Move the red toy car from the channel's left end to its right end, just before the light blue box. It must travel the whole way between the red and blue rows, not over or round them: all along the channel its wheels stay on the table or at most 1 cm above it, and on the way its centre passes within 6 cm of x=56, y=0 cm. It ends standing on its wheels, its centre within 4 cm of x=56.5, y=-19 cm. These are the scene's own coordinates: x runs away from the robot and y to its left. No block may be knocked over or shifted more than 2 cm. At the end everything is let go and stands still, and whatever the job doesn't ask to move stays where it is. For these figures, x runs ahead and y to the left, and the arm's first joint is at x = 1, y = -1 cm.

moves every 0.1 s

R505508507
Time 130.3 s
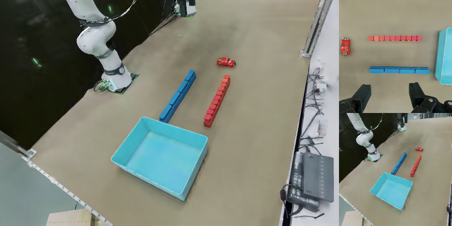C548 R505570429497600502457500410064e402517482

R511516515
R517526523
R522532529499502499500
R520529527
R519529527
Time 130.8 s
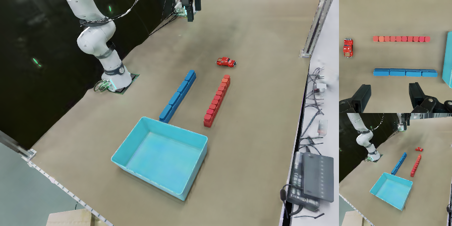C548 R511579437496600502457500410064e403517483

R518529526
R520531527499503499500
R517526522
R517527523
R518528524
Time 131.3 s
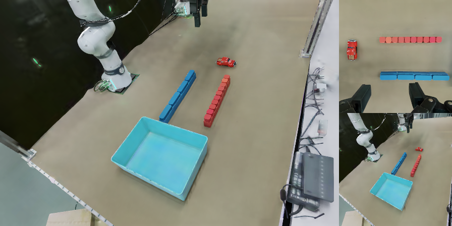C548 R517590446497600502456500410064e405518484

R520530526499503498500
R517526522
R517527523
R518528523
R520531526
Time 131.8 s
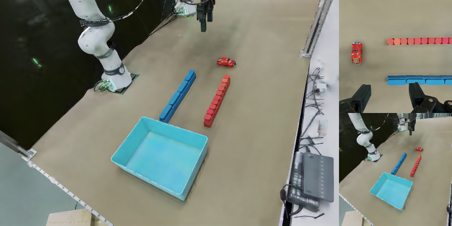C548 R524601455498600501455500411064e409519485

R517527522
R518528522499502499500
R518529522499503499500
R520532523499503499500
R517527520
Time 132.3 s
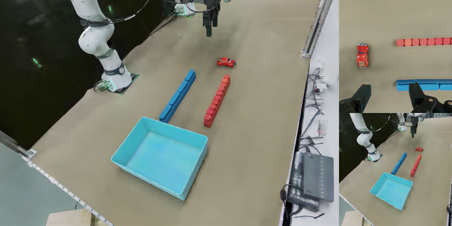C548 R530612465498600502454501411064e414521485

R517529520
R518530520498502499500
R519533522498502499500
R516528518498502499500
R516530517497502499500
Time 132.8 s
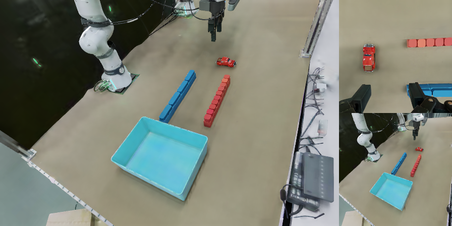C548 R536624473498600503453501412064e421524485

R517531517497502499500
R519534519497502499500
R516529517498502499500
R517531517498502499500
R518532516498502499500
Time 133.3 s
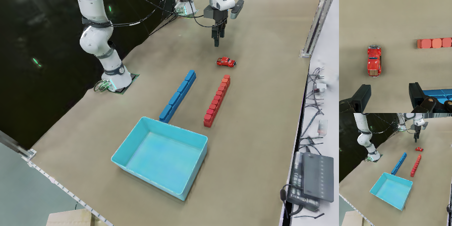C548 R541636481498600502451501413064e427528486

R520534517497502499500
R518529514497502499500
R520531515498502499500
R521533515498502498500
R522535515498502498500
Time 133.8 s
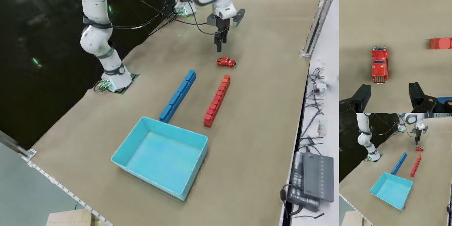C548 R545649487499600502450501413064e434533487

R519531512
R517528510
R516524507
R514521505
R513518504
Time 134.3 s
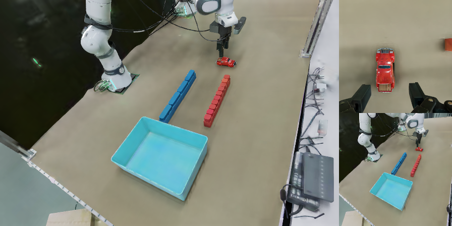C548 R548660491499600502450501414064e440539488

R512515503498501499500
R511511503498501499500
R511509502498501499500
R511508502498502498500
R510508501497502498500
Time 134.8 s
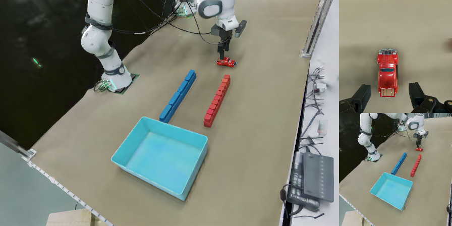C548 R549665493499600502449501414064e443542489

R510508501497501498500
R509506500
R508503499
R508501498
R508499497
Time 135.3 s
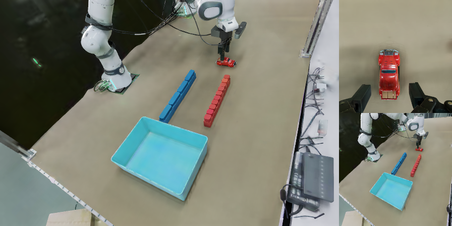C548 R550667494499600501449501414064e444543489

R507499497
R507499498
R507500498
R507500498
R507500497
R507499497
R507499497
R507499497
R507499497
R507499497
R506500498
R504501499
R502501499
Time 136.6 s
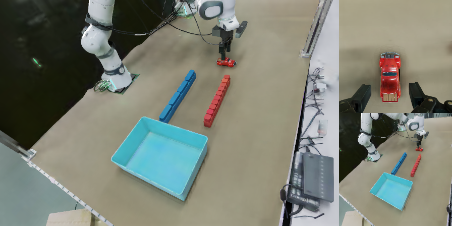C548 R551667493500600500449500414064e444543489

hold
hold
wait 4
R500509501500501500500
R500516501
R500522502500502501500
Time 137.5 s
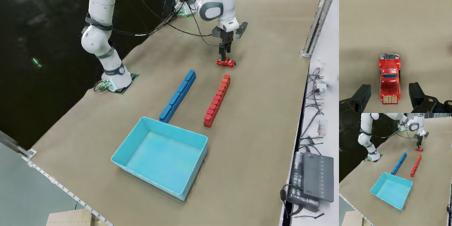C548 R552669493501600499448499415064e445544489

R499522502
R500519501
R501514501
R501511500
R501509500500501499500
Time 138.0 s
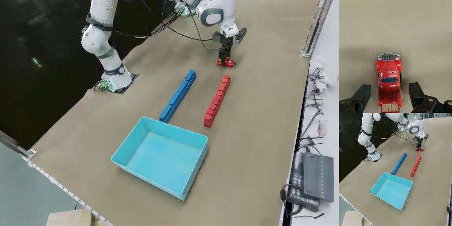C548 R551676494500600499447499415064e448547490

R501509500
R500509501
R499507501
R499504500501501500460
R499501500501501500460
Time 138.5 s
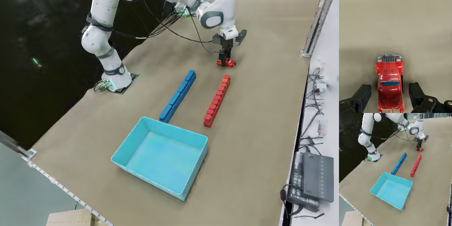C548 R552679494500600499446499416057e449549490

R499500500500501500460
R499499500501500500460
R499499500501500501460
R499499500501500501460
R498499500501500501460
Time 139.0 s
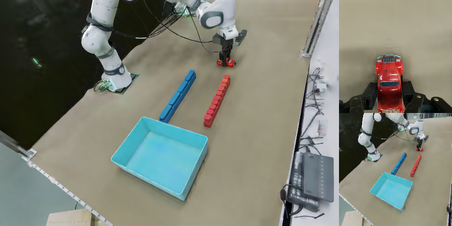C548 R552679494501600499446499416041e449549490

hold
hold
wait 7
R499500502
R499500502
R500500503
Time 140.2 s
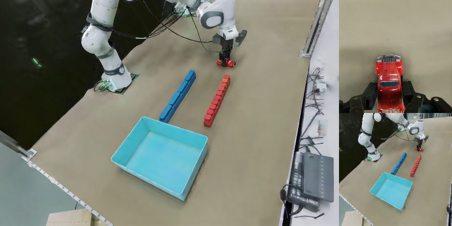C548 R551679493500600499446499416041e448549489

R500500503
R500500503
R500500503
R500500503
R500500503
R494498499501508500490
R488497496501516500490
R478497488500524500490
R468497482499528500490
R458497474499529499490
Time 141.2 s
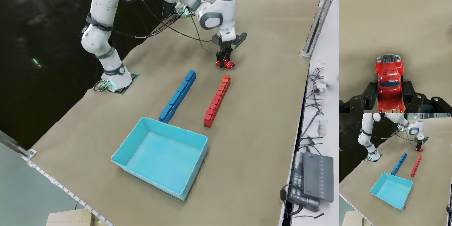C548 R549679491499600501430499429041e447547489

R452497470498529499490
R458497476498522498490
R457497475498520499490
R457497473499521498490
R460497473499520498490
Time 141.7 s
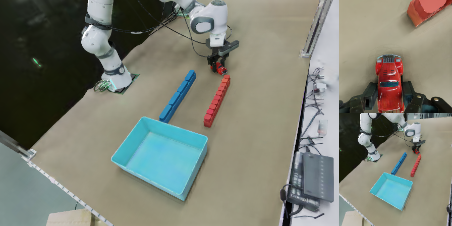C548 R537679481498600500413499450041e442541488

R460497468499520498490
R459497464499521498490
R461497464499521498490
R463497461499521498490
R465496459499520498490
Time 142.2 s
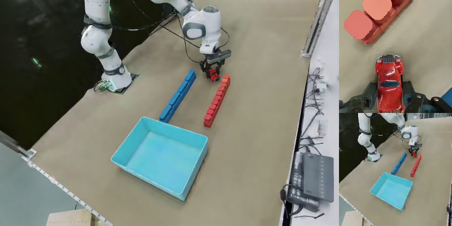C548 R527679468498600500404498472041e437536485

R466496457499521498490
R474496469499516498490
R474497469499515498490
R474497468499516498490
R472497463498518498490
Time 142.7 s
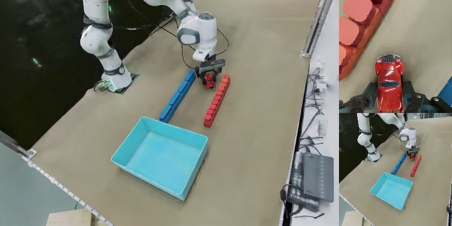C548 R520679454498600501401498490041e435535482

R475497469498516498490
R473497467498516498490
R472497467499517498490
R469498462499519498490
R473498469499515498490
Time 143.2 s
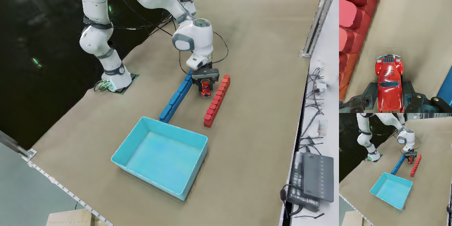C548 R513679441498600501400498508041e433534478

R472498468499516498490
R471498468499517498490
R469498464498518498490
R472498471498515498490
R472498470498514498490
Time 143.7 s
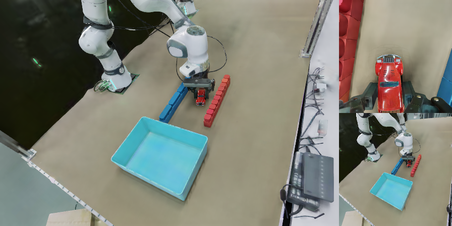C548 R506679427498600501403498525041e432533475

R471499469498514498490
R469499464498515498490
R473499470498512498490
R473499469498511499490
R474500467498510499490
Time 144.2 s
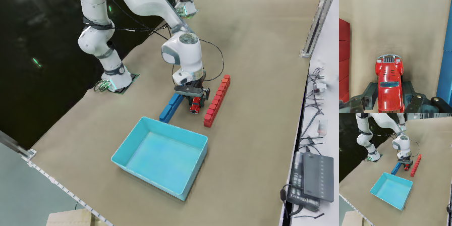C548 R498679415498600501407498537041e430533471

R473500463499510499490
R478500469499508498490
R478500466499506499490
R478501463498504499490
R478501460498503499490
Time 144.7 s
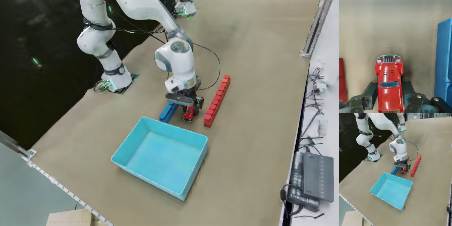C548 R490679403498600501411498545041e428534467

R482501464498502499490
R485501467
R489501472
R490501476
R491501479
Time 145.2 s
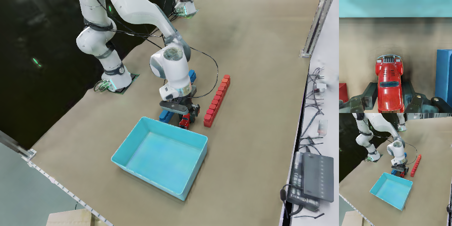C548 R485679393499600500411499546041e427535463

R491501481
R492501484
R492501485
R493501486500501500490
R493501486
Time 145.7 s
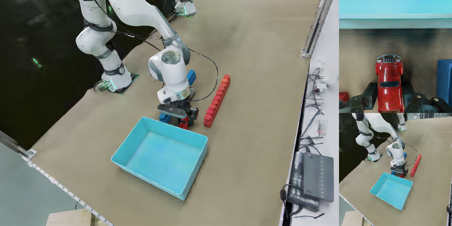C548 R483678389499600500411499546041e427535461

R493501487
R494501489
R495501492
R496501494
R496501495
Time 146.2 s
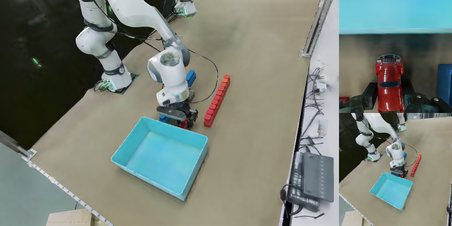C548 R483679387500600500412499547041e427536460

R496501496
R496501496
R498501497
R499501498
hold
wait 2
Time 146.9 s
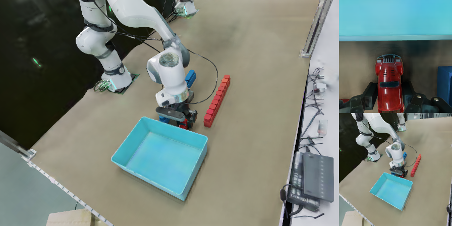C548 R482678386500600500412500547041e427536460

R499500500499500501523
R499499500499500501523
R499498501499500500523
R499497501500500500520
R498490502500500500509
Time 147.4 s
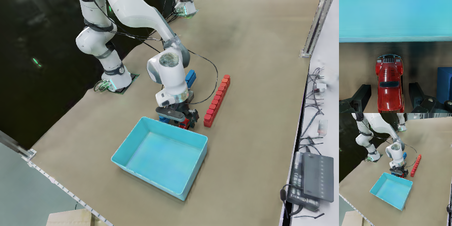C548 R482679386499600500412499547063e427536460

R497483504
R498468504
R498454505
R498439506
R496429506
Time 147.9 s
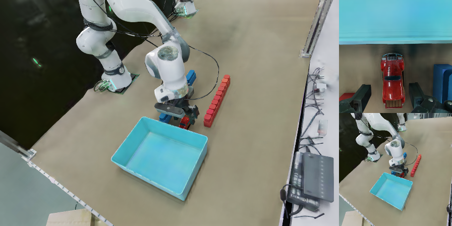C548 R483669385500600501411499546063e425533463

R493444506
R492463506
R491481506498502502500
R490493506498502503500
R490496506498502503500
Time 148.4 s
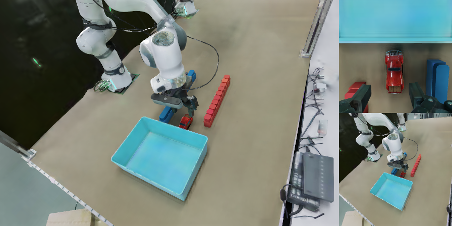C548 R483659385501600502411500546063e420528466

R491496505498502502500
R491495504498502502500
R491495504498502502500
R491495504498501502500
R491495504498501502500
R491495504498501502500
R491495504498501502500
R491495504498501502500
R492495505
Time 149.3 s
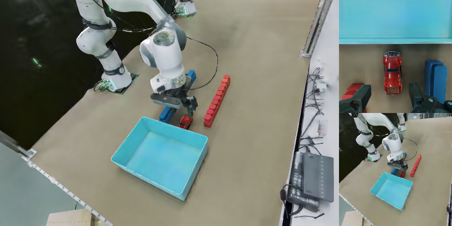C548 R482659386499600501411499546063e419528466

R495494505
R497494504
R499495502
R499497501
R499497501
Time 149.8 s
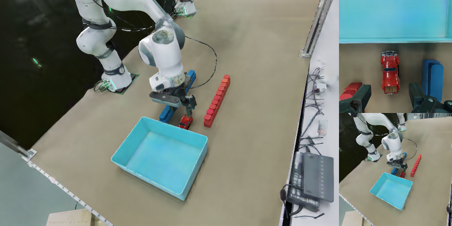C548 R481658387499600501412499547063e418527466

R499497501
R500497500
R500497500
R500497500
R500497500
R500497500
R500497501
R500498501
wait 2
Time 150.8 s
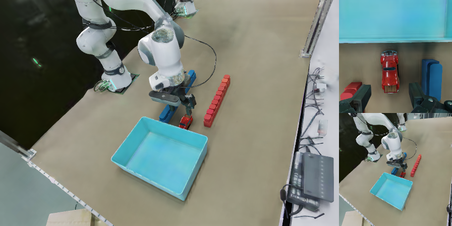C548 R481657387499600500412499547063e418527467

hold
hold
hold
hold
hold
hold
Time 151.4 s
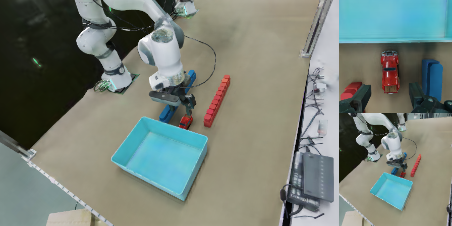C548 R481657387499600500412499547063e418527467

hold
hold
hold
hold
hold
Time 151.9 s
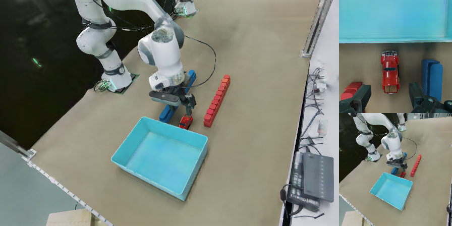C548 R481657387499600500412499547063e418527467

hold
hold
hold
hold
hold
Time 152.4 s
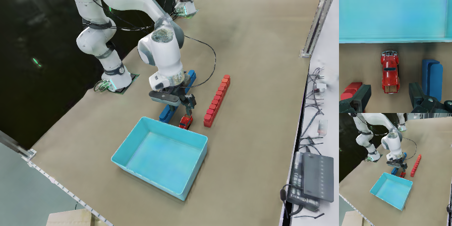C548 R481657387499600500412499547063e418527467

done
